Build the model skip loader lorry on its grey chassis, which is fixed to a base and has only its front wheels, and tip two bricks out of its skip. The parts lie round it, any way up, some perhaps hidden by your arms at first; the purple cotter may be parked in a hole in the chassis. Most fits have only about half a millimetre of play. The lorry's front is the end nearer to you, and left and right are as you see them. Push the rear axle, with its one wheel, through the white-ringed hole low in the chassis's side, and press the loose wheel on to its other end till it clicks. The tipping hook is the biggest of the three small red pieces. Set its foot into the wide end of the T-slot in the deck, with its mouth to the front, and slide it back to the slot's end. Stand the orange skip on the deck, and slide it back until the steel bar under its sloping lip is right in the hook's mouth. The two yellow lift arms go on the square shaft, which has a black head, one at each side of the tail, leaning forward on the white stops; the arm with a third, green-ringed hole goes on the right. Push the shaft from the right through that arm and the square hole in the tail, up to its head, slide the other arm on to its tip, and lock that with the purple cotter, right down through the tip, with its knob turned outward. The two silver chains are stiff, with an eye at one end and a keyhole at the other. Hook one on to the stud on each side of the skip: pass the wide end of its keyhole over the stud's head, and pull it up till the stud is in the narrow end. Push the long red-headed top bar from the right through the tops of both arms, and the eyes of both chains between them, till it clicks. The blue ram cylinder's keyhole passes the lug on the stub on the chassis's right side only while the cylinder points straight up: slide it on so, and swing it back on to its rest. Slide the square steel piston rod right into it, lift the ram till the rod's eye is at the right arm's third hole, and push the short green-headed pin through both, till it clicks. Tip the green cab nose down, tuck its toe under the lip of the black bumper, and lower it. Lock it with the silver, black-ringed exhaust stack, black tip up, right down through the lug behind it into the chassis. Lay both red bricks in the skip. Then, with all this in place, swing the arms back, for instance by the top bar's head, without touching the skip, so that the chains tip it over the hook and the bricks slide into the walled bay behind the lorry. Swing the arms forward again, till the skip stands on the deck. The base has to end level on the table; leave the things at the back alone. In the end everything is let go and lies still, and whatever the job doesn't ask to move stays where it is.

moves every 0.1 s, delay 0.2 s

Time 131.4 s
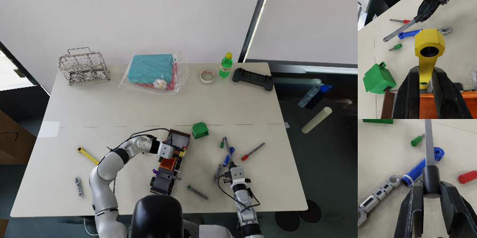C562 R558741321490542590596480520018e564708237 L506720326589545494473543414014e442681295

R488497503504466490490
R489499502503466490490
R490499501502466490490
R491500501502468491490
R492501500502469491490
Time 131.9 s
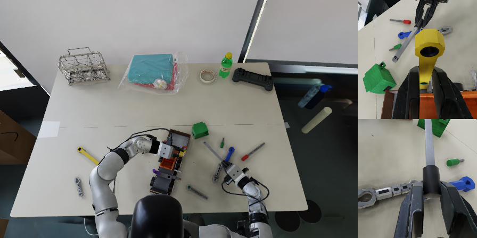C562 R551740323448542575567466566018e566707246 L506720326589545494473543414014e442681295

R491501500502474493490
R489503500501478494490
R488502501500488497490
R489500504500496499490
R493498503
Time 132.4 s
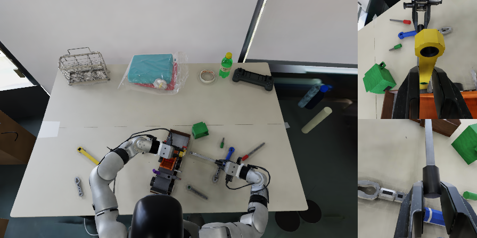C562 R544741324426548548529458586018e564708262 L506720326589545494473543414014e442681295

R498495505
R502495504502502501490
R503495504502502501490
R503495504502502502490
R503494504502502502490
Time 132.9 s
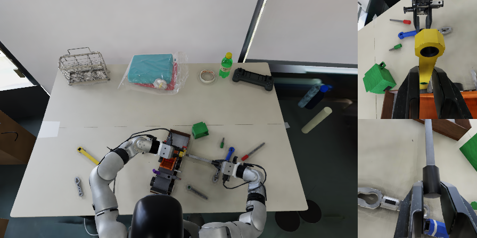C562 R542742324425550544525459588018e563708263 L506720326589545494473543414014e442681295

R502494504502502502490
R501494503
R501496502
R501498501
hold
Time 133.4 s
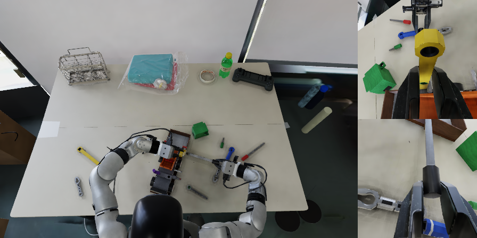C562 R542741325425548546526458587018e563708263 L506720326589545494473543414014e442681295

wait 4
R500500500499500499490
R498500500
R498501500
R499502500
R500502499
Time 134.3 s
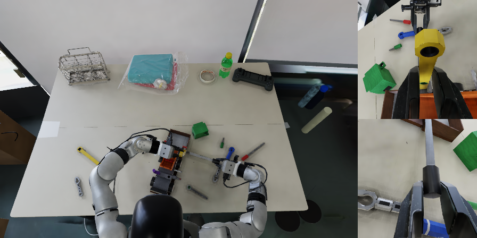C562 R542740325426548547527457586018e564708263 L506720326589545494473543414014e442681295

R500502499
R499502499
R499502499
hold
hold
hold
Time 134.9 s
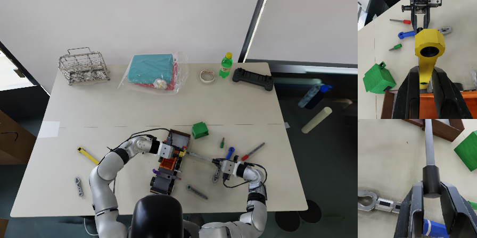C562 R542740325426548547527458587018e564708263 L506720326589545494473543414014e442681295

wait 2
R497500501
R494500502
R492499503
R492500503
R490500503
R487500503500500500490
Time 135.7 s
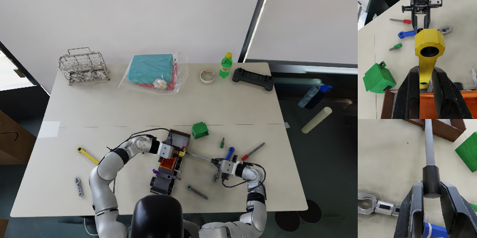C562 R541740325426549546527458587018e564708262 L506721327589545495473543414014e442681295

R486499503
R485498503 L502499499
R486498503502498502490 L502499498
R488497502502497502490 L502499498
R489497501502497502490 L502499498
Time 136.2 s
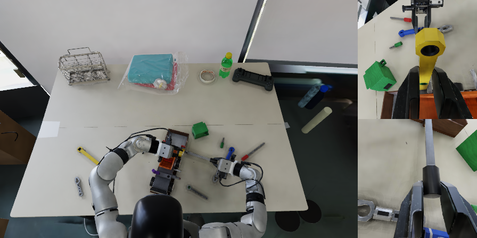C562 R539741326429552547528459587018e564708262 L506721327589546495474542413014e442681295

R489497501502497502490 L502499499
R489497501502497502490 L501499499
R489497501502497502490
R489497501502497502490
R489497501502497502490
R489497501502497502490
R489497501502497502490
R489497501502497502490
R489497501502497502490
R489497501502497502490
R492497500502498502490
R495498500501498501490
R496498500
R499499500501499501490
R501500499500500500490
R502500499
hold
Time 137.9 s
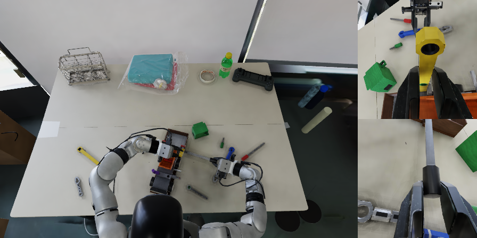C562 R539741326429552548528458587018e564708262 L506721327589545495473543414014e442681295

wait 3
R502498500500499500490
R503498500500498500490
R504497501501497500490
R504496502501497500490 L499501501
R501498502 L498501502
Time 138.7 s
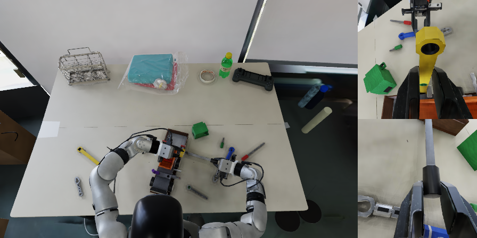C562 R540741326428553546526459587018e564707262 L507720326589544494473543414014e442681295

R498500501 L498501502
R497501501 L498502502
R498500501 L498502501
L498501502
L499501501
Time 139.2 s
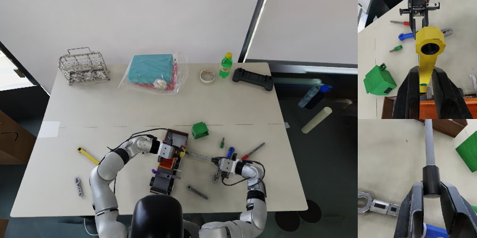C562 R541740326427552544523458588018e564707264 L507720326589544494473543414014e443681295

hold
hold
R498500502
R496500504
R497500503
R498500501
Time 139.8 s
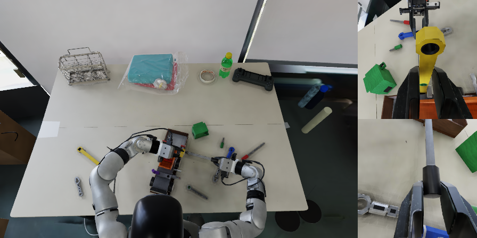C562 R541740327427552545524458588018e564707264 L507720327589545494473543414014e442681295

R498499501
R498499501
R499500501
R499501502
R499501501
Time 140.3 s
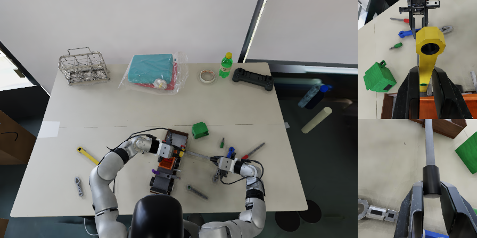C562 R540740327427552545525459588018e563707265 L506721327589545495473542413014e442681295

R499502500
R498501499
R498500498
R498499499
R498497500
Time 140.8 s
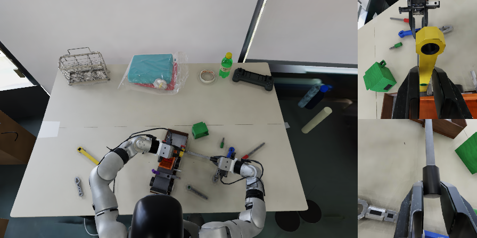C562 R540740327427552545525459588018e563707265 L506721327589546495473542413014e442681295

R495498501
R492499502
R492499502
R490500503
R487499503
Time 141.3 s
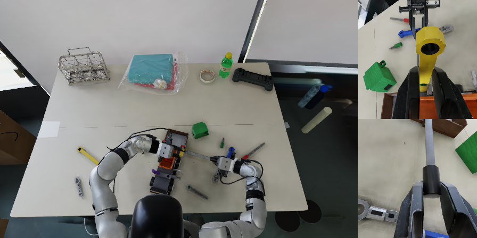C562 R540740327428553545525459588018e564707264 L506721327589546495473542413014e442681295

R485499504502498501490
R484499504502498501490
R486498503502497501490
R487498502502497502490
R489498502502497502490
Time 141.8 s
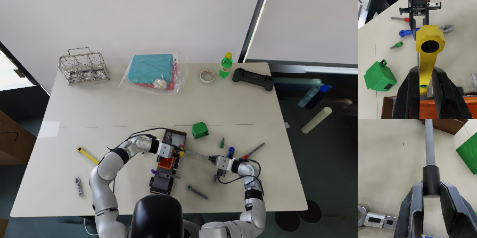C562 R538741328429554545525460588018e564707264 L506721327589546496474543413014e442681295

R489498501503497502490
R490497501503497502490
R490497501502497502490
R490497501502497502490
R490497501502497502490
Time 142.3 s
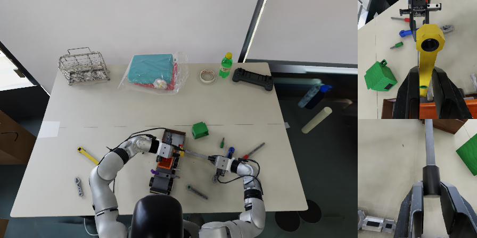C562 R538741329429554545526460588018e564707264 L506721327589546496474543413014e442681295

R490497501502497502490
R490497501502497502490
R490497501502497502490
R490497501502497501490
R490497501502497502490
R493498500502498501490
R496499500
R497499500501499501490
R500499500
R503500499500500500490
R504500499
L498502502
L498503502
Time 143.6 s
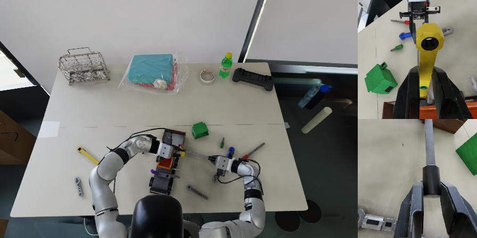C562 R538741329429554546525459588018e564707264 L507720327589544495473543414014e442681295

L498503502
L498502502
L498503501
L498503501
L498502501
L498502501
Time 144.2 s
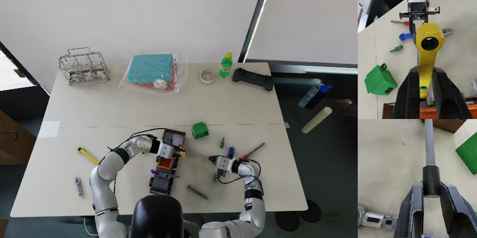C562 R538741328429554546525459588018e564707264 L507720326590544494473543414014e443681295

L498502501
L498502501
L498502501
L498502501
L498502500
L499501501
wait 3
R500500501500499499490
R500499503500497499490
R500498504500495498490
R500500503500495498490
R499503499499496498490
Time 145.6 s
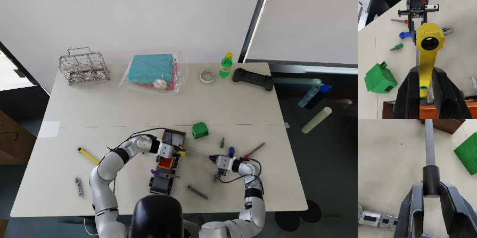C562 R539740329428554545524458588018e563707265 L507720327589545495473543414014e442681295

R499503498
R498502499
R499502500
R498501500
R499502499
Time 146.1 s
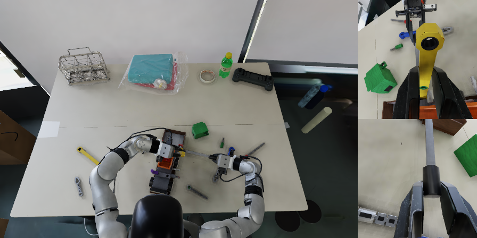C562 R539740330428555542520458589018e563707268 L507720327589545495473543414014e443681295

R499501499
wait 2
R499500500
R498500500
R498500501
hold
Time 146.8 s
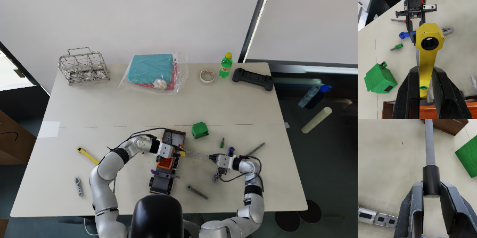C562 R539740330428555542519458589018e562707268 L507720327589545495473543414014e443681295

R499501501
R500501502
R499501501
R499500499
R499498499
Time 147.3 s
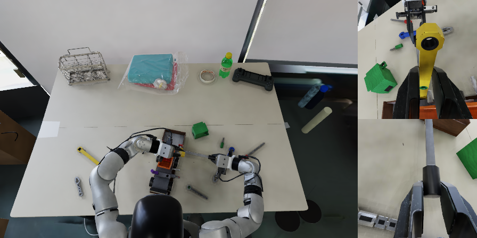C562 R538741330428555541519459589018e562707268 L507720327589545495473543414014e443681295

R499496499
R499495502
R499495504
R500497504
R499499505
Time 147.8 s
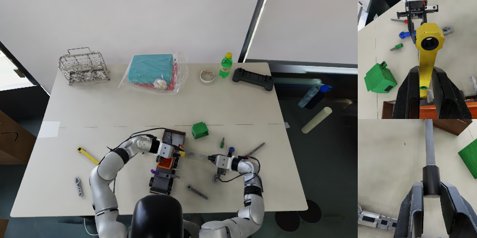C562 R538741329428556541519459589018e563707267 L506720327589545495473543414014e443681295

R496499503
R493499503
R490498503
R487498503
R485498503
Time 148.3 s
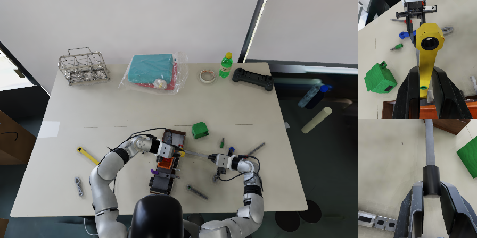C562 R538741330429557541519459589018e562707268 L506720327589545495474543414014e442681295

R483497503502499502490 L501499498
R485496503503498502490 L501499498
R487496502503498502490 L502498497
R488496502503497503490 L502498497
R488496502502497503490 L502499497
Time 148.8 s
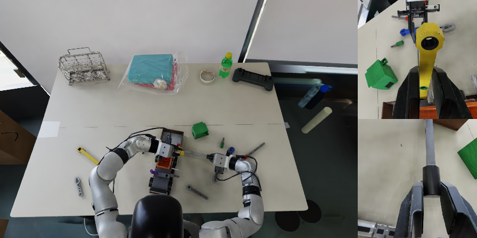C562 R536741330430558542521460589018e563707267 L506721328589546497475543413014e442681295

R489496502502497503490 L502499498
R489495502502497503490 L501499498
R489496501502497503490 L501499498
R489496501502497503490 L501499498
R489496501503497503490 L501499499
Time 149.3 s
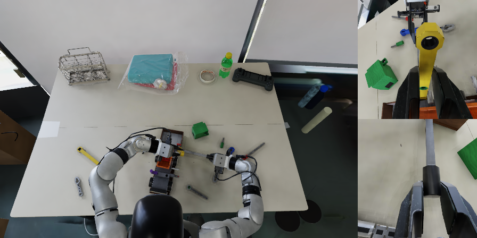C562 R536741331430558542521460589018e563707267 L506721328589546497475543413014e442681295

R489496501502498503490 L501499499
R489496501502497503490
R489496501502497503490
R489496501502497503490
R492496501502498502490
R495497500
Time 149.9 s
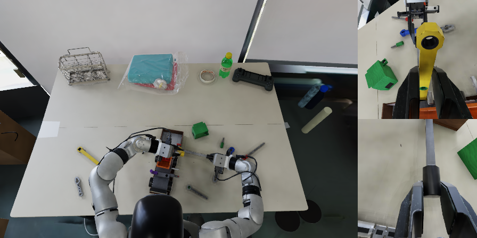C562 R536741331430558543521459589018e563707267 L506721328589545496475543413014e442681295

R498498500501499501490
R501498500
R501499499
R503499500500500501490 L498503503
R505499500 L495504507500496502490
R505498501500501500490 L494503510501495502490
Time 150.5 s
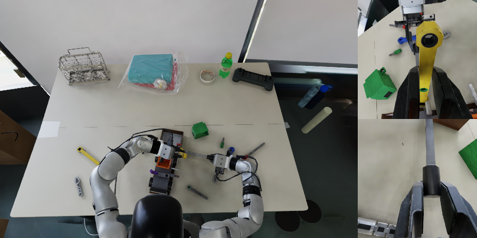C562 R537742330430558542519459589018e562707267 L508719325590543491471543415014e443681295

R503497501 L495502507501497501490
R501497502 L496502506
R502497502 L496502505
R502498501 L496502504
R502497501 L497502503
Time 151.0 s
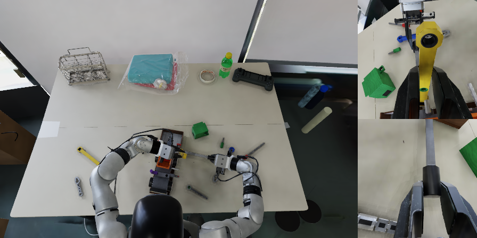C562 R537742330430558541519460589018e562707268 L508720325590544492472543414014e443681295

R501497502 L497502502
R501498501 L497502502
L498501501
hold
hold
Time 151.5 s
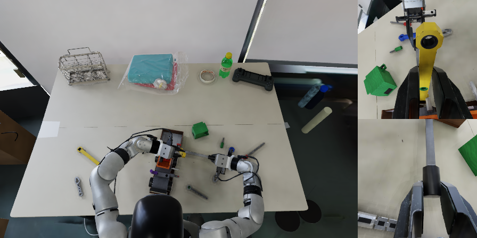C562 R538742330430558542520460589018e563707268 L507720326590544494473543414014e443682295

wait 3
R499499502
R499498504501498501490
R498497505501497501490
R498498505501496500490
R496499504500496500490
R496499504500496500490
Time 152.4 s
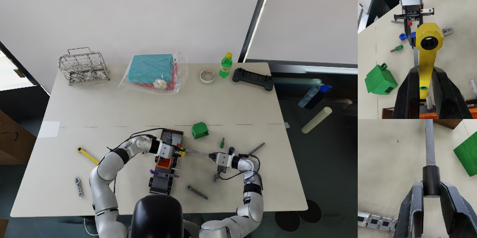C562 R539741332429557542519458589018e562706270 L507720327590544494473544414014e442681295

R494500503500496500490
R492500502
R492500501
R493501500
R497502499 L504499497
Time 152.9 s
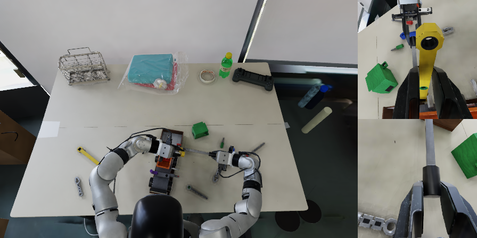C562 R538740333428556540517458589018e560706273 L506720327589545496474543414014e442681295

R498503499 L504498496
R498502499 L504498496
R498502499 L504498496
R498502499 L503498497
L503498497
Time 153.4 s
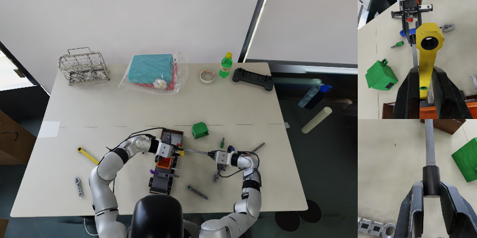C562 R537740333428556540516458589018e560706273 L506721328589546496474543414014e442681295

L503498498
L503498498
L502498499
L501499499
L501499499
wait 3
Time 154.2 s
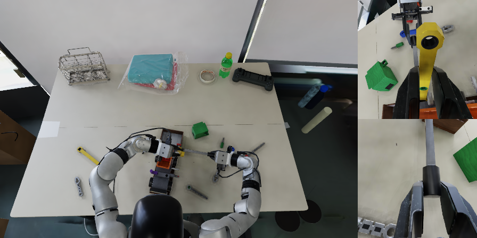C562 R537740333428557539515458590018e560706273 L506720327589545496474544414014e442682295

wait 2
R501499497500501500490
R501499494500502500490
R501500495
R502498499
R502497501
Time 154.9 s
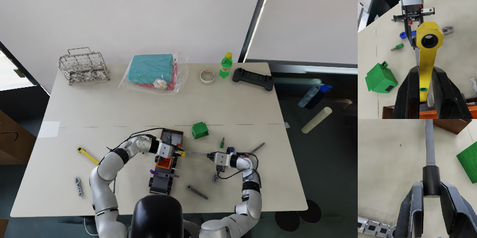C562 R537741331428557538515459590018e561706271 L506720327590544495474544414014e442682295

R502497500
R502496500
R502495501
R502495503
R502496504
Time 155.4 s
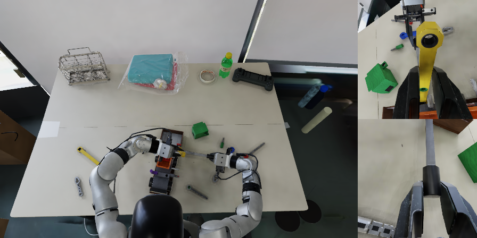C562 R536741331428558539515459590018e562706270 L506720327590544495474544414014e442682295

R502498504
R501500503
R500500501
R500500499
R497499500
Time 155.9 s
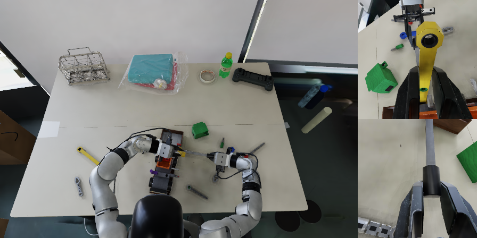C562 R536741331428557539516459590018e561706271 L506720327590544495474544414014e442682295

R494499501
R492498502
R489499503
R488498504
R486498504
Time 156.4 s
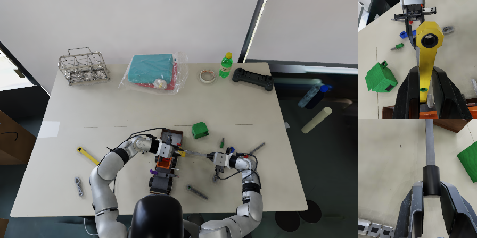C562 R536741331429558540517459590018e562706270 L506720327589545496474543414014e442682295

R488497503502499502490 L501499499
R489497503502499503490 L501498499
R491497502502499503490 L502498499
R492497502502499503490 L502498499
R492497502502499503490 L502498499
